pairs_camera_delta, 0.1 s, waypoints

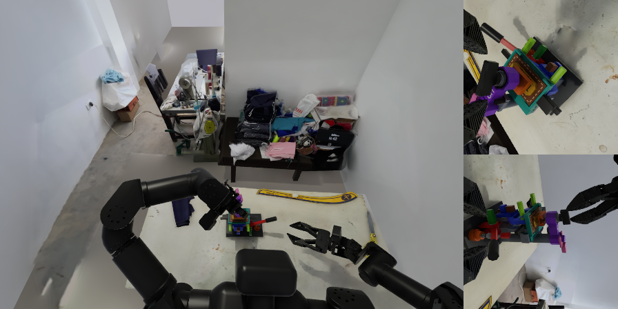R 260 340 1033, -86 -16 48, 45 -68 57, 38. L 34 239 1017, 29 37 88, -69 -56 46, 59. Camera 1182, 1 -63 -77

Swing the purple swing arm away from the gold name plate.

R: position x=+0 y=+0 z=+0 rotation rx=-0.1 ry=+0.0 rz=+0.0 | L: position x=+1 y=-2 z=-1 rotation rx=+0.4 ry=-27.3 rz=-32.7 grip=+2
